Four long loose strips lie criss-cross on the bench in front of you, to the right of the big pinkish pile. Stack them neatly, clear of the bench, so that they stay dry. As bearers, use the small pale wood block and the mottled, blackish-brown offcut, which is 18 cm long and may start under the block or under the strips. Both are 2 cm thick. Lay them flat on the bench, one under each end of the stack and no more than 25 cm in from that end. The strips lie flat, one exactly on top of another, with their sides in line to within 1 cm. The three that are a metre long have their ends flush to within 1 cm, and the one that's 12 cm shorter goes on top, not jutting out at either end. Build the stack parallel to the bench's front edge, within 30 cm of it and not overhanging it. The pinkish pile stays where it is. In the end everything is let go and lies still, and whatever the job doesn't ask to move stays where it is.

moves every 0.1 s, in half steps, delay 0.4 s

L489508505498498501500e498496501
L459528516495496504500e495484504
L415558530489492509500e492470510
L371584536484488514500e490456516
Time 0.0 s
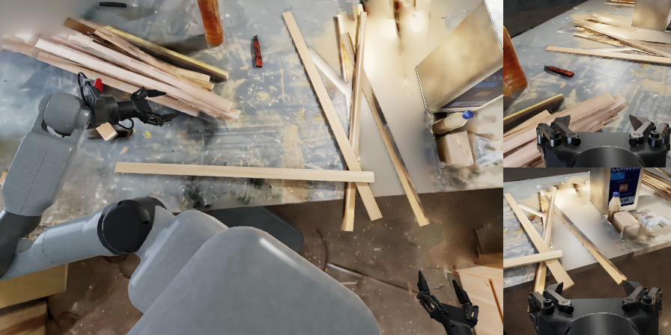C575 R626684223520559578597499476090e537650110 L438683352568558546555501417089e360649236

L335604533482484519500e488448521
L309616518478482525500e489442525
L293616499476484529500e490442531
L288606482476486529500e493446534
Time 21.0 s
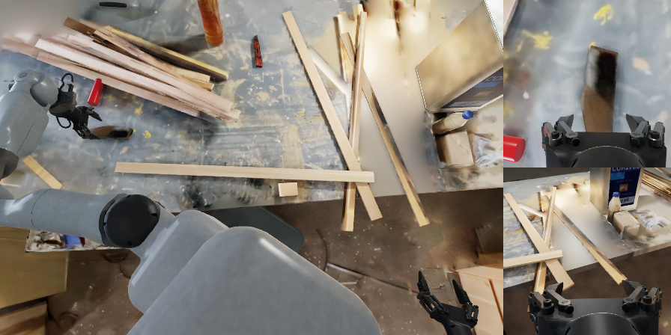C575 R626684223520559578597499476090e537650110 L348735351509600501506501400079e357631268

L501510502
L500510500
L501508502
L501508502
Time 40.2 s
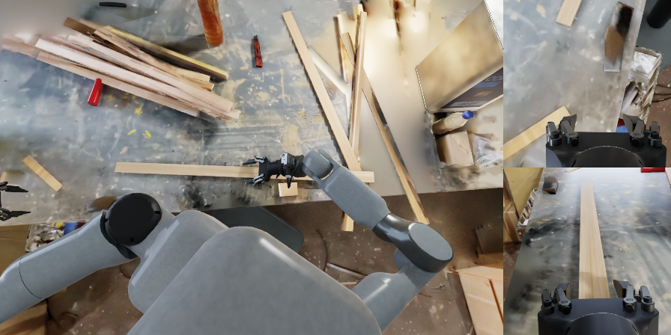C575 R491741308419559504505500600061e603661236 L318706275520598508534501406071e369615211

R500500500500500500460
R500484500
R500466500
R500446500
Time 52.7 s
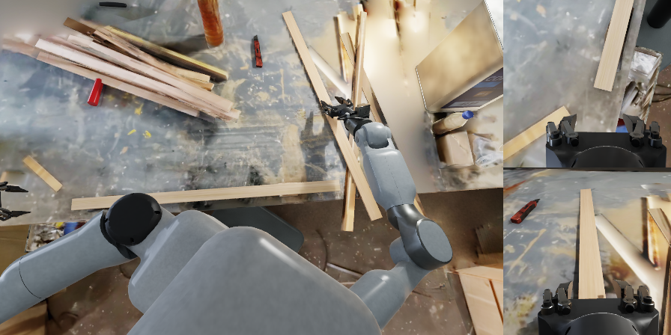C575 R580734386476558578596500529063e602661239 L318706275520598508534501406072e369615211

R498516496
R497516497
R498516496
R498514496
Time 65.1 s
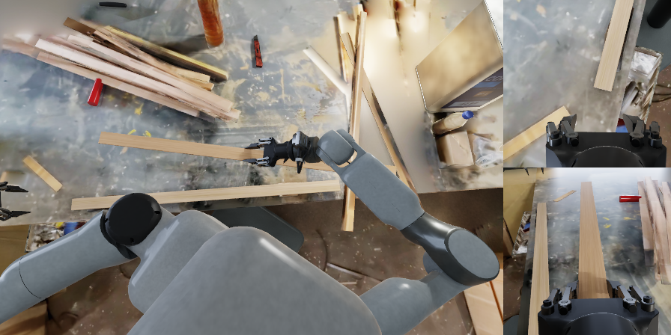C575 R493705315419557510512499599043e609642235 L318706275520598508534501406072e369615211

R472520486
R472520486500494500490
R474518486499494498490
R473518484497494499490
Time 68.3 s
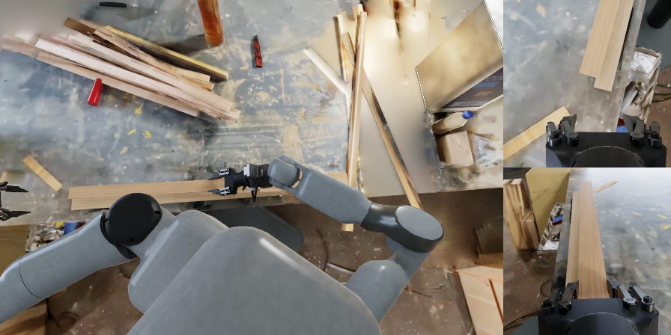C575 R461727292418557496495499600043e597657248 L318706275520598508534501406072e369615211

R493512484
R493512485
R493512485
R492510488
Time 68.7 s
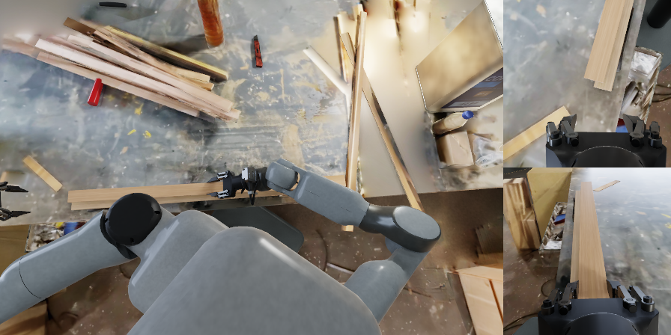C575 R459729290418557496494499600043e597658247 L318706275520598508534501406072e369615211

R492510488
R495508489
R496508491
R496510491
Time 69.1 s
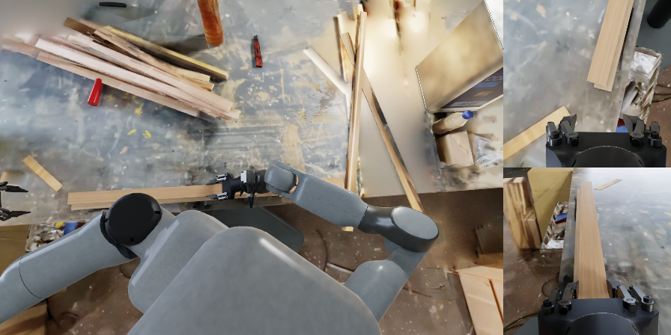C575 R458731288418557496494499600043e597659247 L318706275520598508534501406072e369615211

R496514491e496518495
R496514491e496520495
R497512493
R499512494
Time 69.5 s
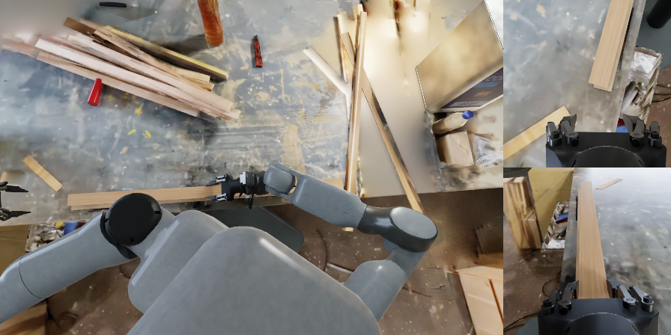C575 R458732287418557496494499600043e597660247 L318706275520598508534501406072e369615211

R499512494
R500510496
R501508497
R501506497
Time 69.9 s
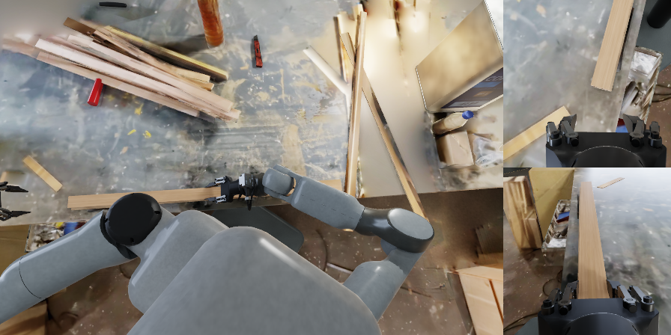C575 R457734286418557495494499600043e596662246 L318706275520598508534501406072e369615211

R501504497
R499504498
R498504496
R499504498
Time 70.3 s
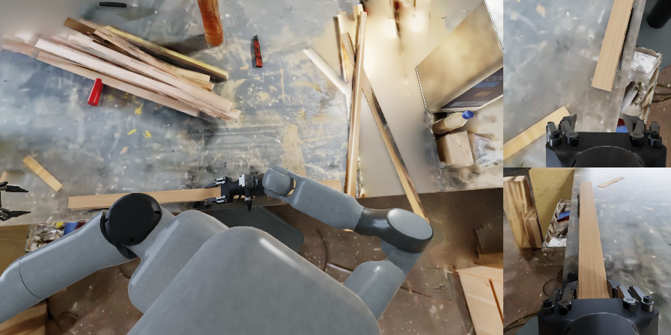C575 R457734286418557495494499600043e596663246 L318706275520598508534501406072e369615211

R500504496
R500504496
R498504496
R498504496
R500504496
R500504496
R498504496
R498504496
R498504496
R498504496
R498504496
R499504498
hold
hold
hold
hold
R501502497
R499504498
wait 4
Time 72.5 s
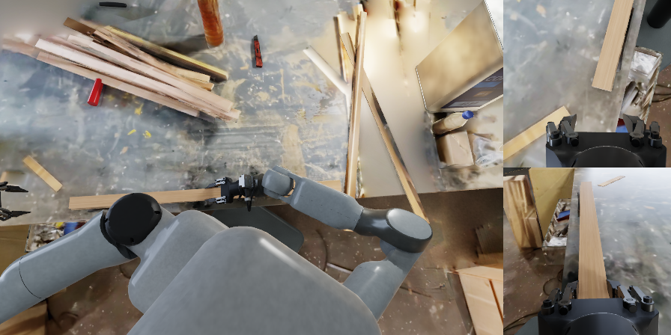C575 R457735285418557495494500600043e596663246 L318706275520598508534501406072e369615211

R500500500500498500522
R500500500500498500521
R502500499500500500519
R503502501500500500506
hold
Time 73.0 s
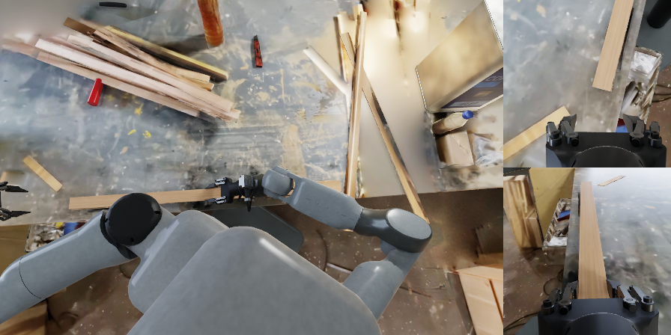C575 R457735285418557495494500600044e596663246 L318706275520598508534501406072e369615211

R504502500
hold
hold
R504484498
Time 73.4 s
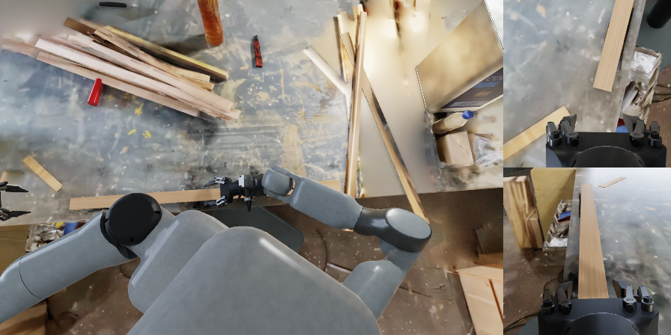C575 R456735285418557495493499600063e596663246 L318706275520598508534501406072e369615211

R504466498
R501444502
R501434502
R501440502
R503454503
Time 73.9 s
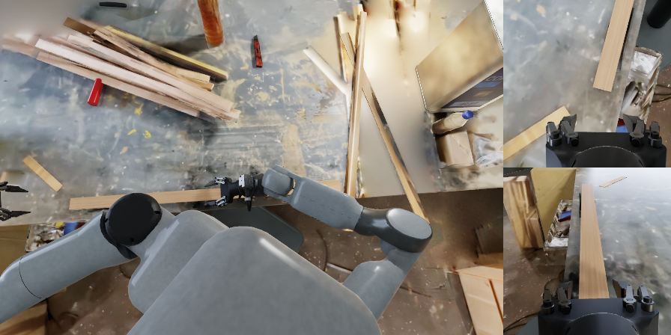C575 R457733285418557494493500600063e596662246 L318706275520598508534501406072e369615211

R503478503
R503492501
hold
hold
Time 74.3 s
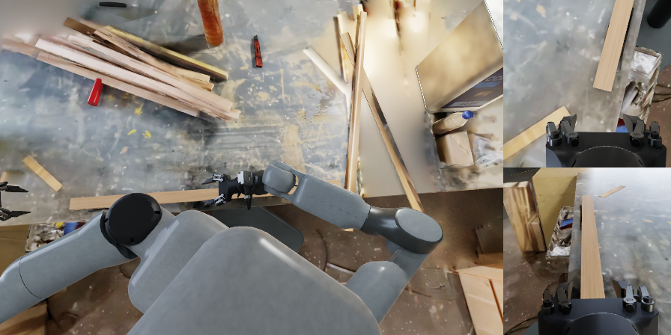C575 R457722285418557494493500600063e598658247 L318706275520598508534501406072e369615211

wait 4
R505500522498506501500e500498500
R525506581498524501500e505496496
R563516665498550501500e512494488
R619524734497574503500e517492479
R688532780499592503500e523490472
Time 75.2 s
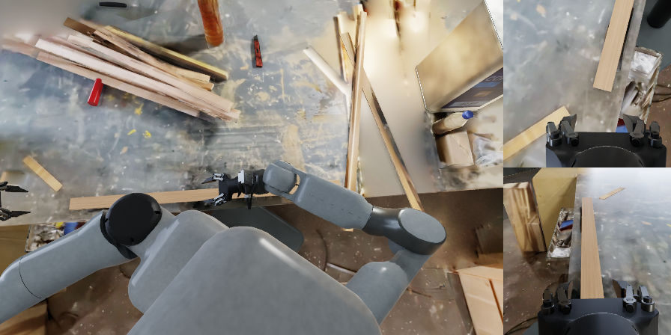C575 R457720285418557495493500600063e599657246 L318706275520598508534501406072e369615211

R639524677499558498500e514492483
R686524675499564498500e515492480
R780522718500594500500e519490474
R733524661500570496500e517492479
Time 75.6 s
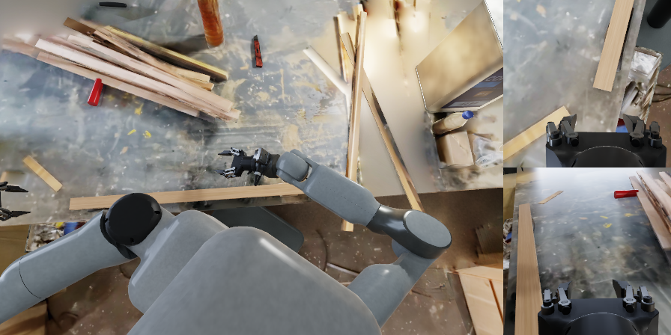C575 R473723321420555526533503594063e600656244 L318706275520598508534501406072e369615211

R757516621500568496500e514490478
R835514621501592497500e515490476
R771512580502568495500e514492478
R747506536500558496500e512492479
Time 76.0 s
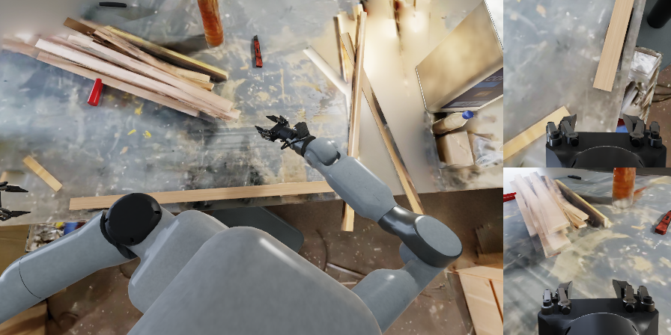C575 R516728360445556562576503564063e604654240 L318706275520598508534501406072e369615211

R773506517499568498500e510494482
R709502507500548496500e509494485
R652498491500534496500e508496488
R606500492499528498500e504498494
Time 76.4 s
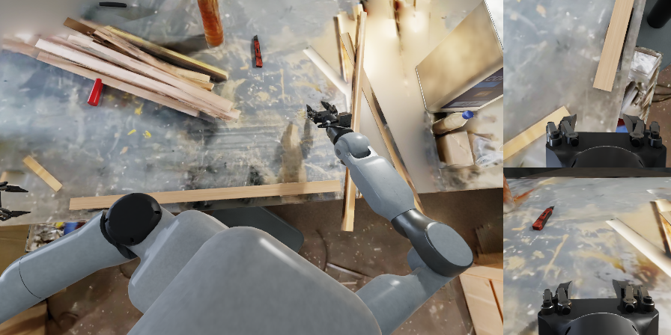C575 R568730379482556581598502520063e607652236 L318706275520598508534501406072e369615211

R574498493499518498500e503498497
R517498499
hold
hold
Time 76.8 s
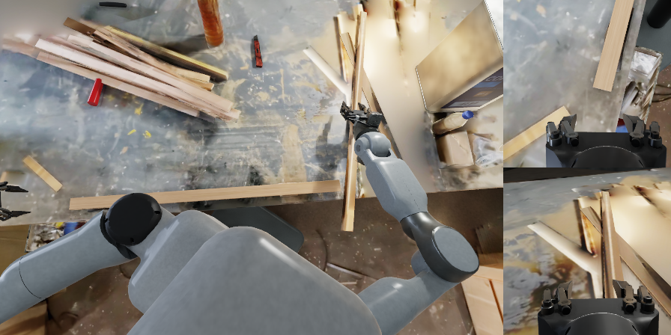C575 R606731379510556582599500488063e608651233 L318706275520598508534501406072e369615211

hold
R500510500
R500518500
R500522500
R497522499
R497520499500498500495
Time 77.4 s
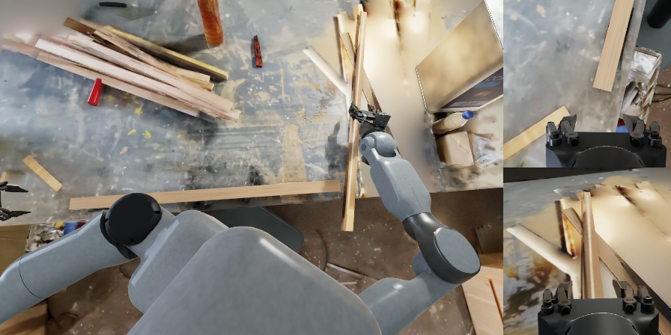C575 R612730379514556581599500483063e608651233 L318706275520598508534501406072e369615211

R497518499500498500495
R499518498
R497516499
R497516499
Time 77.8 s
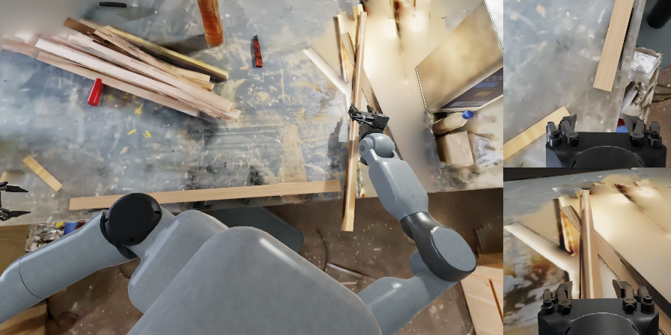C575 R612733379514556581598500483063e608653234 L318706275520598508534501406072e369615211

R497514499
R497514499
R497514499
R497514499
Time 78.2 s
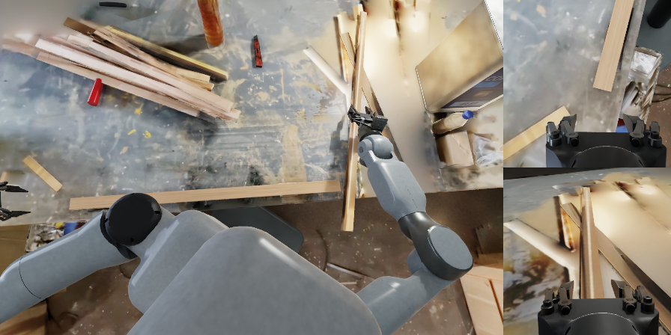C575 R612736379514556582599500483059e607654234 L318706275520598508534501406072e369615211

R497514499
R498514501
R498514501
R497514499
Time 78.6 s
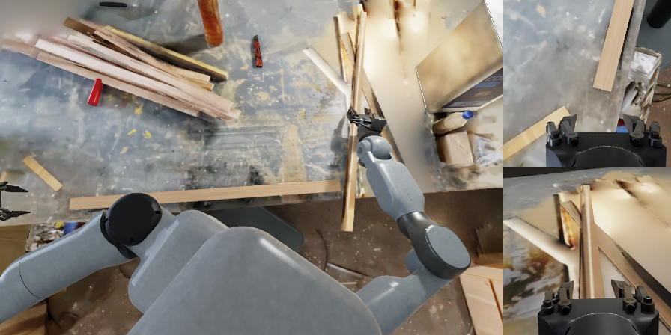C575 R612738379514556582599500483059e607655234 L318706275520598508534501406072e369615211

R496514500
R497510499
R497506499
R497504499
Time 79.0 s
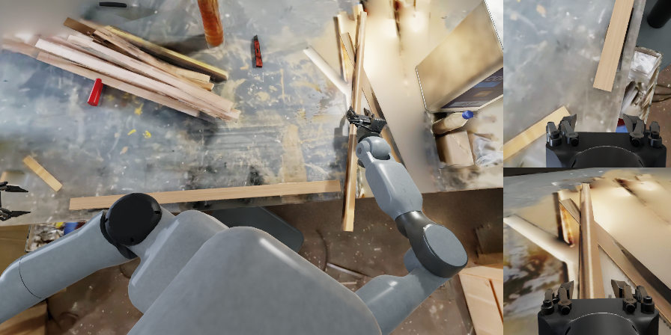C575 R612740379514556582599500483059e606656235 L318706275520598508534501406072e369615211

R497504499
R497504499
hold
hold
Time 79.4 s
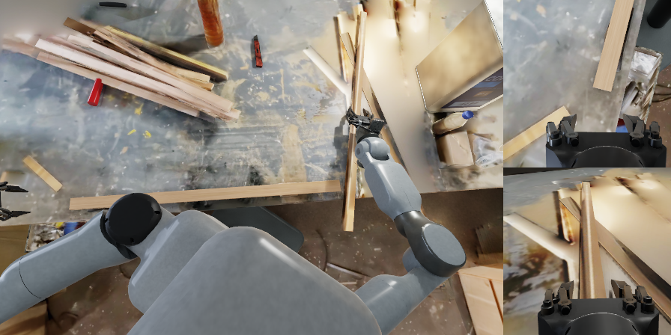C575 R612741379514556582599500483059e606656235 L318706275520598508534501406072e369615211

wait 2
R500500500502500499460
R500500500502500499460
R499502498500500500460
R502502499498500501465
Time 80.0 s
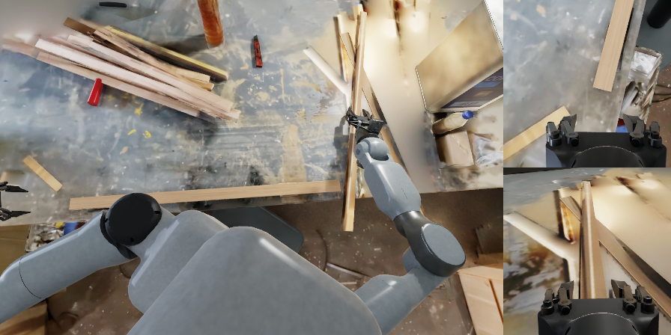C575 R612741379514556581599500483059e606656235 L318706275520598508534501406072e369615211

R502502499498500501465
R502502499500502500465
R502484499
R502468499498500501490
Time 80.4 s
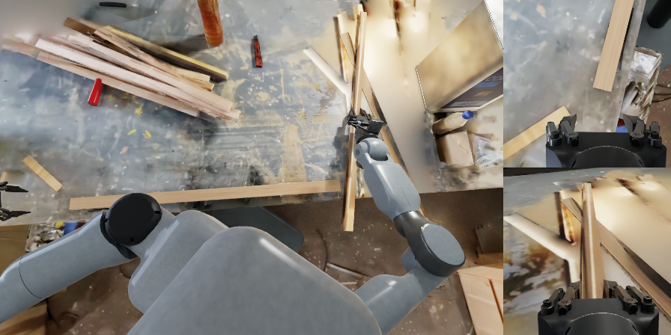C575 R612741379514555582599500483036e606657235 L318706275520598508534501406072e369615211

R504448500
R508426507
R510422513504502498490
R509426516
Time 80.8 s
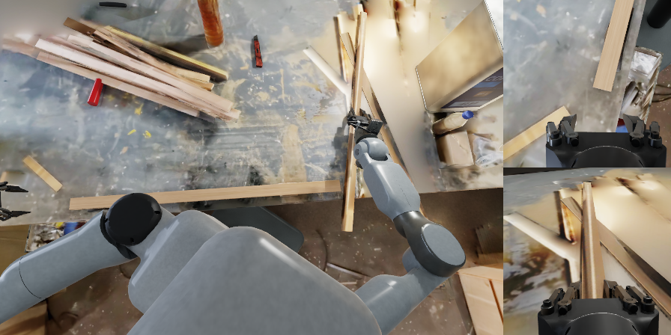C575 R611741378514557581599500483036e606656235 L318706275520598508534501406072e369615211

R509446516506502499490
R507462515506502499490
R508472512
R508474512
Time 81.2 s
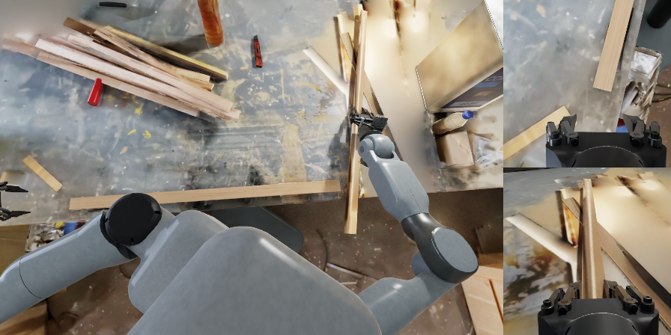C575 R611734377513559579599499484036e608652233 L318706275520598508534501406072e369615211

R506474513
R506474513
R506474513
R506474513
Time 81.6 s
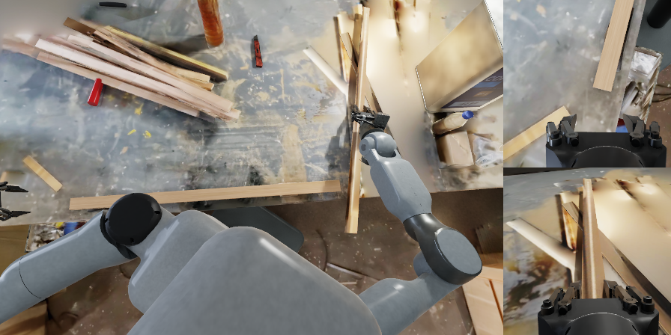C575 R611732377514559579599499483036e609650233 L318706275520598508534501406072e369615211

R505476511
R505484506
R503494503
hold
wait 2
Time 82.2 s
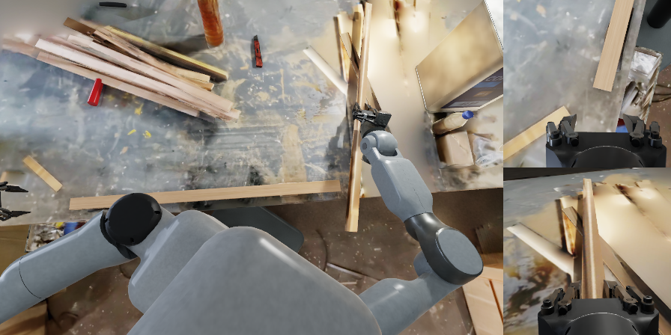C575 R612729378514558580599499483036e609650233 L318706275520598508534501406072e369615211

hold
R497492493500494500490
R493486484500488500490
R491484475500484500490
R494486472500484500490
R496488471499484498490
R497492479499490498490
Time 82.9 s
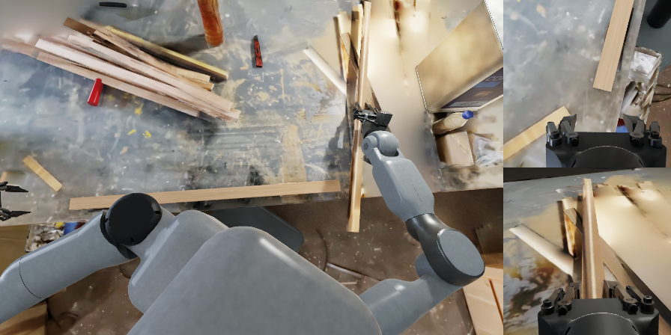C575 R611728378512557581599500486036e609649232 L318706275520598508534501406072e369615211

R494492481498490501490
R488490479498484501490
R487486475499482498490
R491484475499484498490
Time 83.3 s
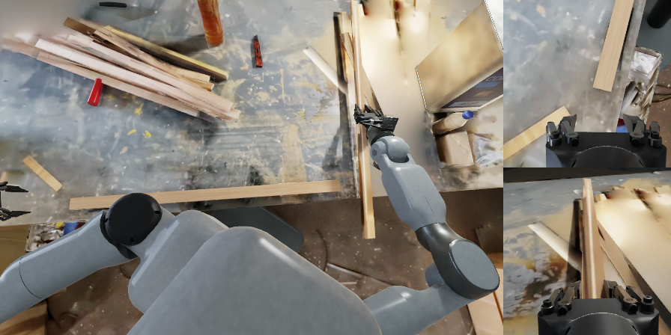C575 R609725374503557582600500497036e612646226 L318706275520598508534501406072e369615211

R493488479500488500490
R489490481500488500490
R484490479500486500490
R480486480500484500490
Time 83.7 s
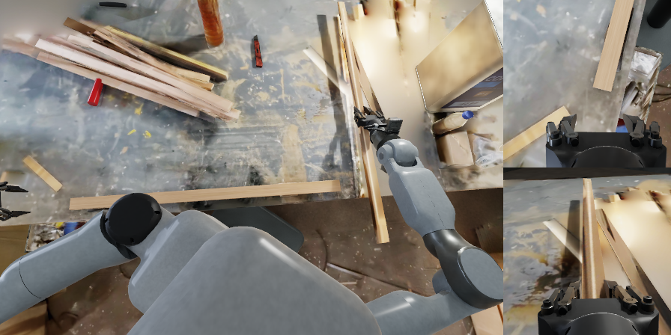C575 R606722370494557582600500508036e614644223 L318706275520598508534501406072e369615211

R483484481500484500490
R485486481500484500490
R483488481500486500490
R481488482498486501490
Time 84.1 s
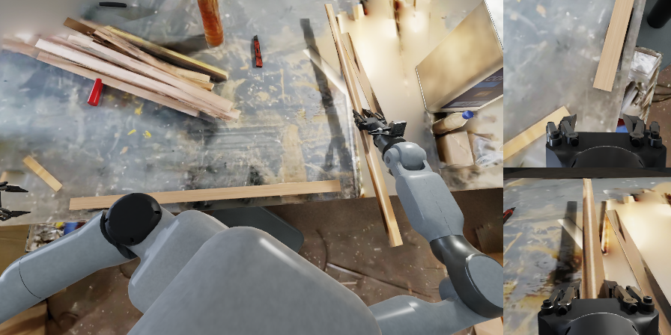C575 R603720366486557581598500518036e615641219 L318706275520598508534501406072e369615211

R479488483498484501490
R479486483500484500490
R484488483500486500490
R491492489500492500490
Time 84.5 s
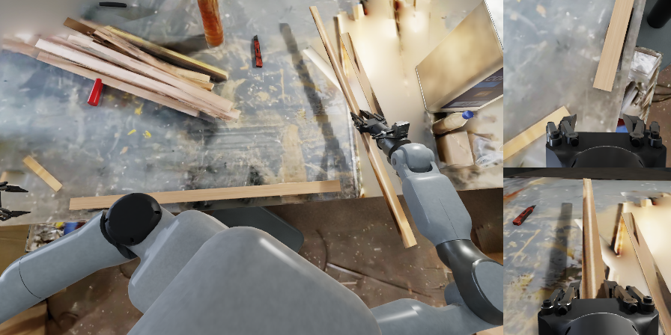C575 R599717363477557578596500529036e616639217 L318706275520598508534501406072e369615211

R487494491500492500490
R481492487500488500490
R473490484498486501490
R475490487500486500490
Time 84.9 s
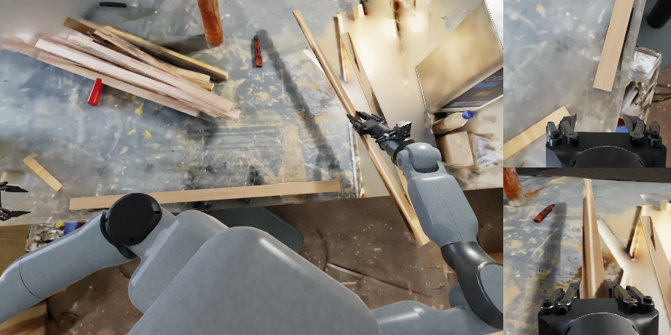C575 R594715360468558575592500539036e616637216 L318706275520598508534501406072e369615211

R476490487500486500490
R479492488498488501490
R480492489498490501490
R476492491500490500490
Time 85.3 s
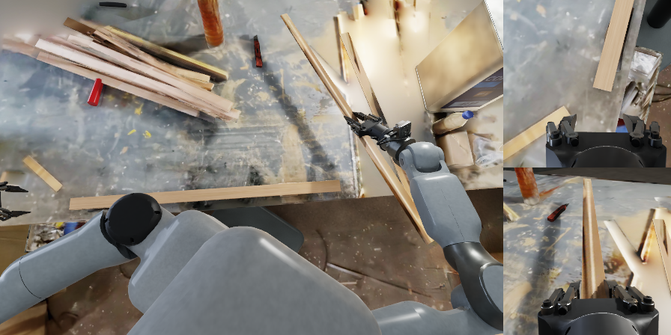C575 R590713357462558572588499547036e616636216 L318706275520598508534501406072e369615211

R469492490500488500490
R466492489498486501490
R466492489498486501490
R470492492500488500490
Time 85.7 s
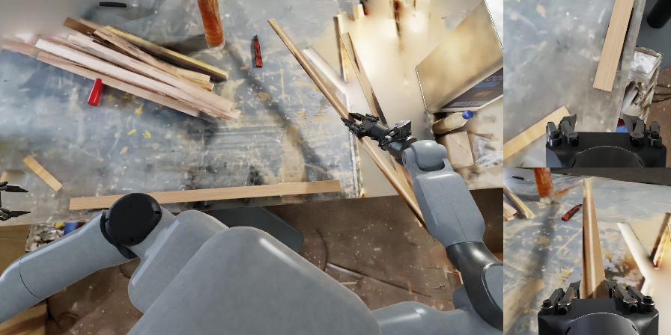C575 R586711355456558569584499554036e616634216 L318706275520598508534501406072e369615211

R480496494500492500490
R476496491499490503490
R469496490499488503490
R467496491498488501490
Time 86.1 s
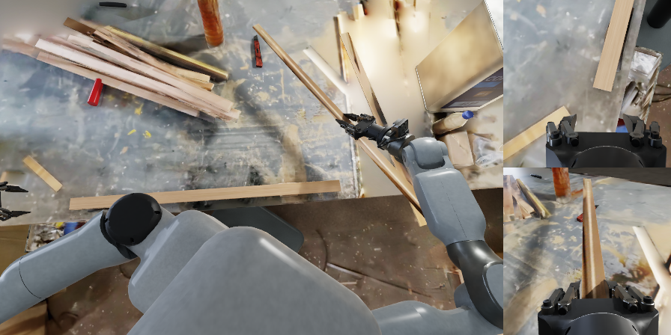C575 R581709353450558564579499562036e616633217 L318706275520598508534501406072e369615211

R470494492500490500490
R467494491500490500490
R467494491498488501490
R465496490498488501490
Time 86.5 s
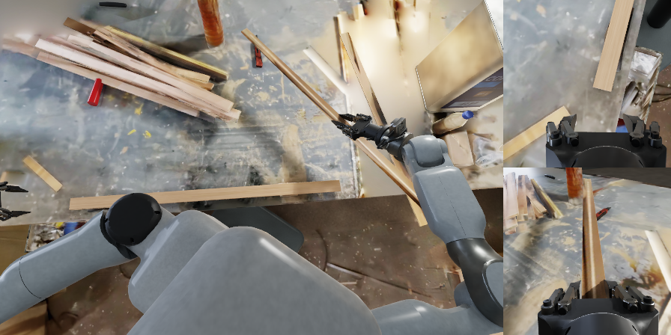C575 R576708351445558560574500568036e616632218 L318706275520598508534501406072e369615211

R478496495498492501490
R480498494498494501490
R474498492498492501490
R467498491498490501490
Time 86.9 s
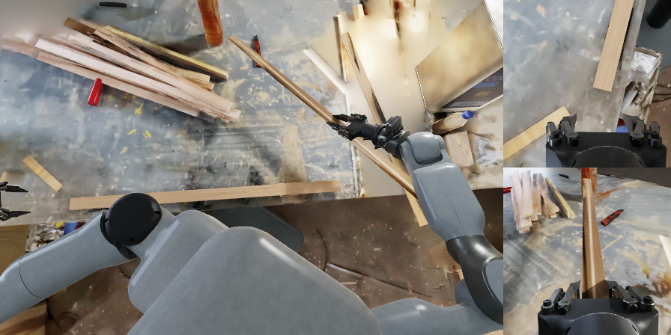C575 R570707349441558556568499573036e616632220 L318706275520598508534501406072e369615211

R463498490499488503490
R465498490501490502490
R467498491498490501490
R467498491498490501490
